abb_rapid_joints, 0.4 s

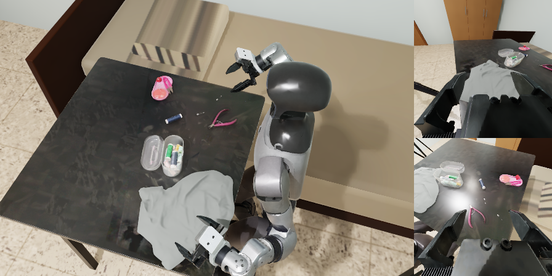R joints 7 -42 -54 -47 9 80 78, 201 -260 152, 71 35 -61, 44 -90 -1, 81. L joints 14 17 73 -37 -20 48 -83, 164 275 141, 89 -38 -26, -37 -92 9, 81. Camera 17 590 1054, 17 -55 -82, -95 -30 0
T_ROB_R: MoveAbsJ [6.8,-41.7,-53.9,-47.2,8.7,79.8,78.1], vmax, fine, tool0;
T_ROB_R: g_MoveTo 81.4;
T_ROB_L: MoveAbsJ [13.9,17.2,72.8,-37.4,-19.5,47.6,-82.9], vmax, fine, tool0;
T_ROB_L: g_MoveTo 81.4;

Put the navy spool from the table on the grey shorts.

T_ROB_R: MoveAbsJ [-23.2,-50.1,-12.1,-22.4,6.0,74.9,65.5], vmax, fine, tool0;
T_ROB_R: g_MoveTo 74.7;
